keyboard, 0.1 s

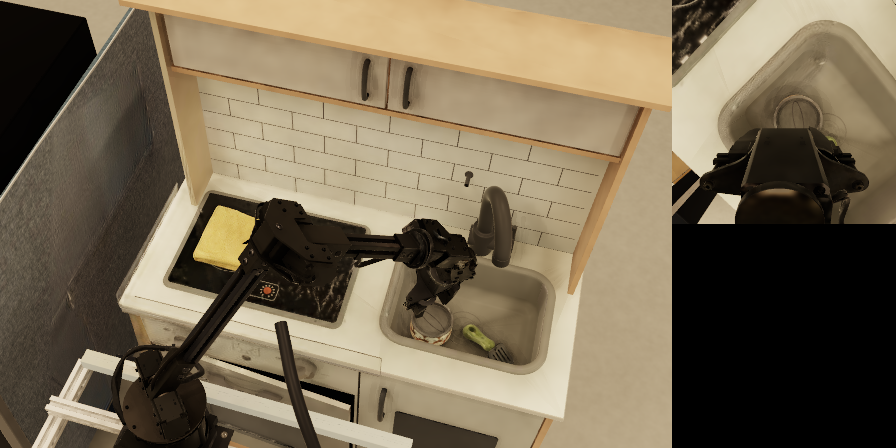R 134 1029 634, -11 98 15, 86 2 51, 42. Camera 1066, 0 80 60, 100 0 0

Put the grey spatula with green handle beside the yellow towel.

> d18 f11 s3 q3
